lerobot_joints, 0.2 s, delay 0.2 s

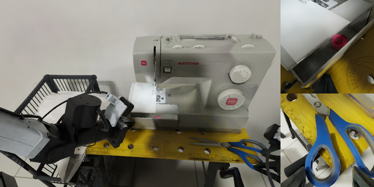R joints -36 75 23 -35 -42 -85, 193 -310 23, 41 52 -74, 78 -63 -1, 55. L joints -40 84 18 35 4 2, 267 72 70, 62 -60 -49, -70 -72 0, 0. Camera -63 -16 498, 74 11 -67, 10 -99 -6
{"right_j1.pos": -35.7, "right_j2.pos": 75.2, "right_j3.pos": 22.6, "right_j4.pos": -35.1, "right_j5.pos": -41.8, "right_j6.pos": -85.1, "right_grip.pos": 56, "left_j1.pos": -40.2, "left_j2.pos": 83.7, "left_j3.pos": 18.2, "left_j4.pos": 35.5, "left_j5.pos": 3.6, "left_j6.pos": 2.0, "left_grip.pos": 0}

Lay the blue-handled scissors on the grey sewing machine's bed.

{"right_j1.pos": -32.4, "right_j2.pos": 77.9, "right_j3.pos": 22.7, "right_j4.pos": -32.5, "right_j5.pos": -41.8, "right_j6.pos": -85.9, "right_grip.pos": 57, "left_j1.pos": -37.9, "left_j2.pos": 85.8, "left_j3.pos": 20.6, "left_j4.pos": 35.9, "left_j5.pos": 3.5, "left_j6.pos": 1.9, "left_grip.pos": 0}
